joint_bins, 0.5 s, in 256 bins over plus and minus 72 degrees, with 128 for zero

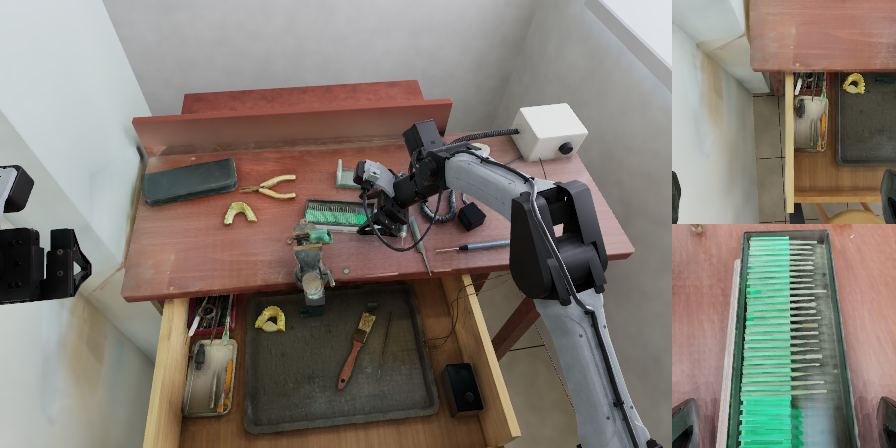R joints 13 149 122 -39 -42 -56, 532 -73 26, 14 72 -68, 98 -20 -1, 89. L joints 12 77 98 -84 6 11, 271 348 318, 46 -1 -89, -1 -100 1, 98. Camera -2 50 727, 59 -7 -81, -12 -99 0

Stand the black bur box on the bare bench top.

128 129 129 127 128 128 184 128 128 128 128 128 128 255
